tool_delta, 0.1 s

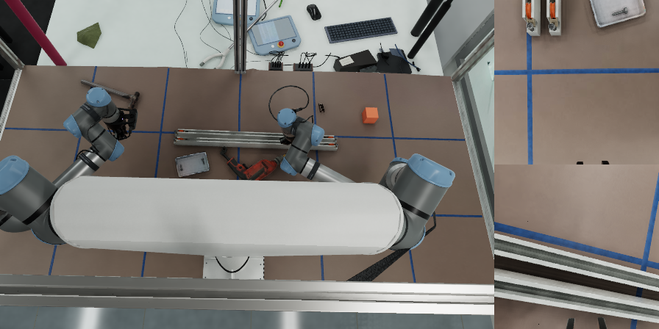R 264 1500 704, 28 95 10, 93 -30 21, 23. L -522 1397 686, 0 100 0, -3 0 -100, 21. Camera 1598, 2 93 36, 100 -2 0

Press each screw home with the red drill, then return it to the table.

R495456475494504530499 L500500500500500500499
